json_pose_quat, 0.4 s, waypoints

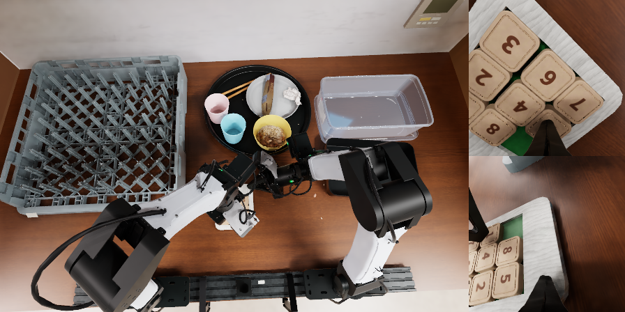R 272 -31 22, -10 87 -48, 88 -14 -45, 0. L 204 49 30, -6 -3 -100, -68 74 2, 0. Camera 68 25 794, 37 -1 -93, -5 -100 -1
{"right": {"position": [0.272, -0.031, 0.022], "rotation": [0.457, -0.720, -0.470, -0.227], "gripper": 0.000}, "left": {"position": [0.204, 0.049, 0.030], "rotation": [0.033, 0.363, -0.931, 0.004], "gripper": 0.000}}

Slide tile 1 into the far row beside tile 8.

{"right": {"position": [0.273, -0.038, 0.009], "rotation": [0.431, -0.740, -0.470, -0.213]}, "left": {"position": [0.204, 0.068, 0.012], "rotation": [0.055, 0.386, -0.920, -0.026]}}
